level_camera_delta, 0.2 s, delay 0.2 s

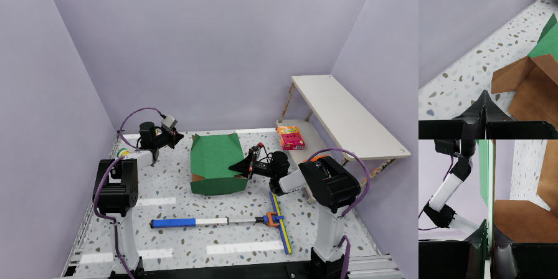R 93 668 463, -95 1 31, 1 100 -1, 3. L -136 663 648, 68 17 72, 73 0 -69, 0. Camera 812, 0 73 69, 100 0 0

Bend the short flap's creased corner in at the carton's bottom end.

R500500500500500500497 L533480533500500500500
